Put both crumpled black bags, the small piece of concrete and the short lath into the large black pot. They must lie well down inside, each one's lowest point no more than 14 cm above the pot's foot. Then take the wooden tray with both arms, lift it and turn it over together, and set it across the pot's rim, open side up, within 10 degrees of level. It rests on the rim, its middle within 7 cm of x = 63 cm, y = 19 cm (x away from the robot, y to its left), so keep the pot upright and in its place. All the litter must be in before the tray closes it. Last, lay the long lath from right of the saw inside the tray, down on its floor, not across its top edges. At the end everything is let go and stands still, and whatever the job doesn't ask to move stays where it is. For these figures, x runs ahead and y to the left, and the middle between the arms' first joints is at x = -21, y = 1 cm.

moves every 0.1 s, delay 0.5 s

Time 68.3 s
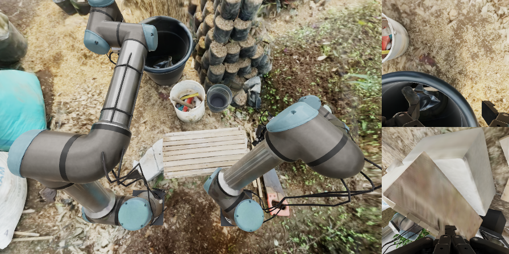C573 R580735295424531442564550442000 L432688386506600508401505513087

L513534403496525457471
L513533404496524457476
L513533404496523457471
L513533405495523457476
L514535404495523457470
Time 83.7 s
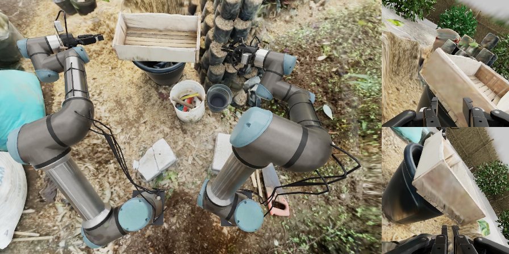C573 R545692402426539555507423564009 L389689419584530546555447435049

R589516426482500477513 L495495497
R589516427482500477515 L497496499
R590516427483500476513 L498496499
R590516428483500476515 L499497500
R590515428483500476513
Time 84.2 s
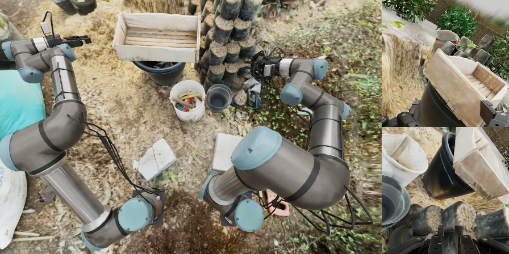C573 R572697380438564545490436576023 L381686415584529546555447435087

R591515428482500476516
R591515428482500476513
R590518428483500477516
R590520429483500478513
R589526430485500479516
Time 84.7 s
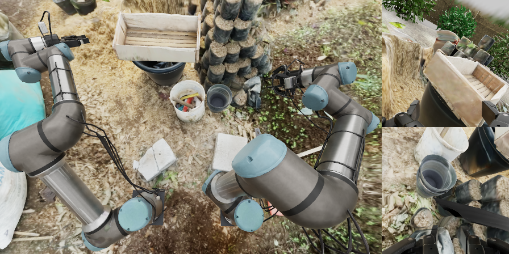C573 R599702359456584532477455586039 L380685414583530546555448434087

R587532431485500481513
R584540433487500483512
R582547434488500485509
R578555437490500487505
R574562439492500489500
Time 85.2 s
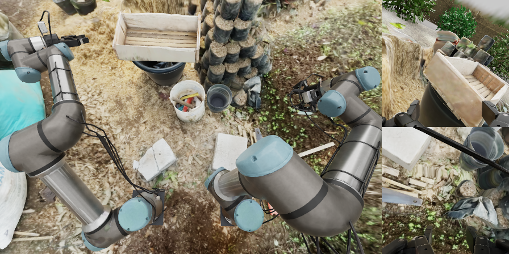C573 R623707340476596517469475592054 L380684415583530547555448434087

R570569442494500492500
R566575445496500494500
R561579449497500496500
R557582452
R550577457
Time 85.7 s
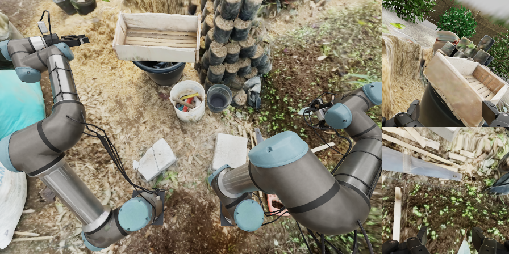C573 R648719321493600505466493594068 L380684415583530547555448434087

R544570462
R535557469
R527546475
R518531483
R511519490
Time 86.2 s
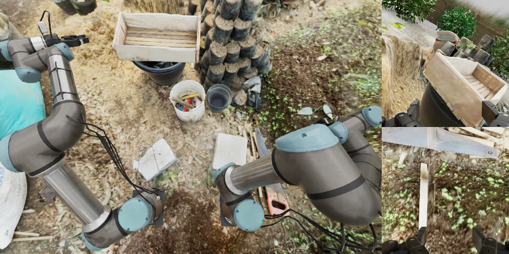C573 R668741305500600500466500594068 L381684415583530546555448434087

R506511494
R503505497
R501503498
hold
hold
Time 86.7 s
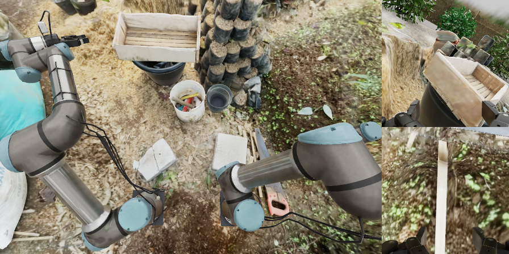C573 R678758296500600500466500594068 L381684415583530546555448434087

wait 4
R500507499500501500500
R500515498
R501527496500502500500
R501536495
R501535495
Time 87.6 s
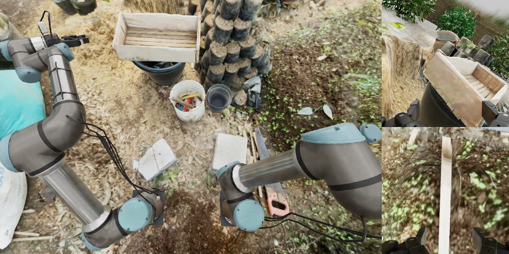C573 R679760295500600500466500594068 L381685415583530546555448434087

R500531496500502500500
R500525497
R500519498
R500515499
R500512500
R500509500500500500460
